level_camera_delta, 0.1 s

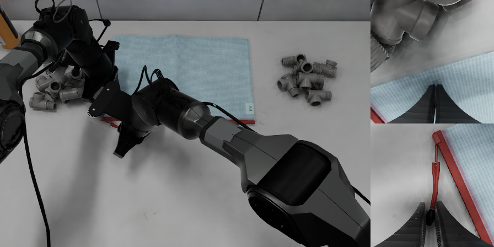R -121 689 334, -36 92 18, 44 0 90, 8. L -163 685 445, 22 98 2, 31 -9 95, 0. Camera 703, 0 89 46, 100 0 0

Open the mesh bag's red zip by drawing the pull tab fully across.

R501504500501499499492 L498516496499501501500
